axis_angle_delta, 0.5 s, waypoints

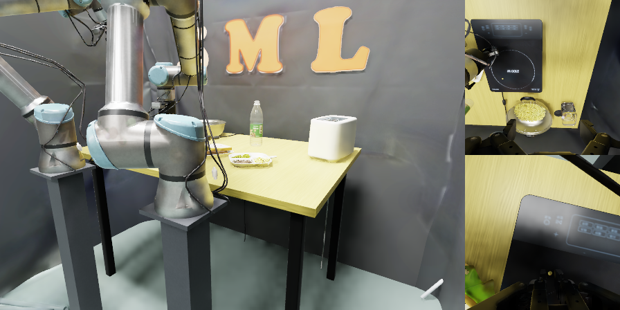R 380 131 72, 0 0 -100, -25 97 0, 15. L 381 361 424, 49 -2 -87, -1 100 -3, 88. Camera -479 -763 311, 81 52 -25, 54 -84 0

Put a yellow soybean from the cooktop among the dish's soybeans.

right position: -0.3 0.0 -0.7; rotation: 0.25 0.29 0.92 0.1; gripper: 1.4
